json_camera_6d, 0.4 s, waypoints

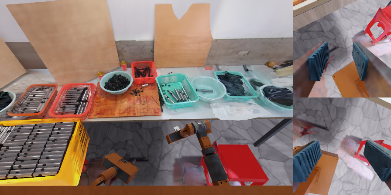R 191 249 866, 1 39 92, 94 -31 12, 64. L -90 352 788, 34 11 93, 85 38 -36, 35. Base. Camera 954, -1 -69 -73
{"right": {"position": [0.191, 0.249, 0.866], "rotation": [-0.332, -0.866, 0.373, 0.943, -0.311, 0.118], "gripper": 0.064}, "left": {"position": [-0.090, 0.352, 0.788], "rotation": [0.392, -0.919, -0.031, 0.854, 0.377, -0.359], "gripper": 0.035}, "base": [0.000, 0.000, 0.000]}

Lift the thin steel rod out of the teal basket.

{"right": {"position": [0.107, 0.306, 0.852], "rotation": [-0.441, -0.735, 0.515, 0.896, -0.397, 0.201], "gripper": 0.053}, "left": {"position": [-0.090, 0.351, 0.787], "rotation": [0.392, -0.919, -0.033, 0.854, 0.377, -0.358], "gripper": 0.034}, "base": [0.000, 0.000, 0.000]}
